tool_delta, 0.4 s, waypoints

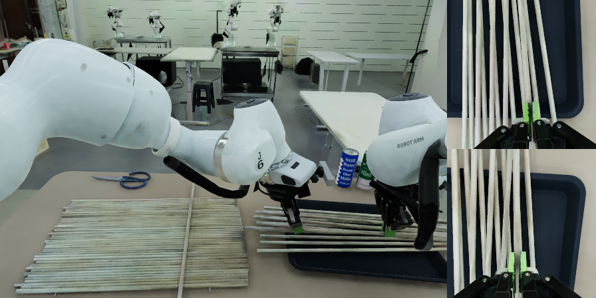R 423 485 532, 17 99 -1, -4 0 -100, 6. L 195 484 539, 39 92 -1, -5 1 -100, 6. Camera 554, 1 45 89, 100 -2 0

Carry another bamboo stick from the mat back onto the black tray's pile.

R522505520499500509494 L520486526496500508494
